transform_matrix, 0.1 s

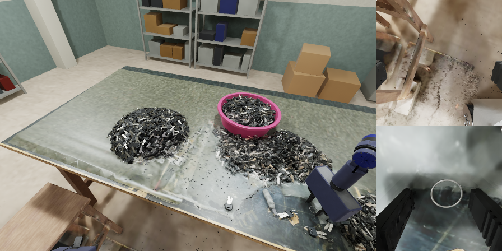R 506 -464 15, 0 0 -100, -99 -12 0, 43. L 443 434 -234, 51 1 -86, 2 -100 0, 82. Base. Camera 217 0 669, 75 -1 -67, 0 -100 1
right matrix: 0.119 -0.993 -0.001 0.506 -0.993 -0.119 -0.001 -0.464 0.001 0.001 -1.000 0.015; gripper: 0.043
left matrix: 0.859 0.017 0.512 0.443 0.013 -1.000 0.010 0.434 0.512 -0.002 -0.859 -0.234; gripper: 0.082
base: 0.000 0.000 0.000

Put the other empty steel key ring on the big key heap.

right matrix: 0.122 -0.993 0.005 0.507 -0.993 -0.122 0.002 -0.464 -0.001 -0.005 -1.000 0.013; gripper: 0.034
left matrix: 0.859 0.018 0.512 0.443 0.014 -1.000 0.011 0.434 0.512 -0.002 -0.859 -0.234
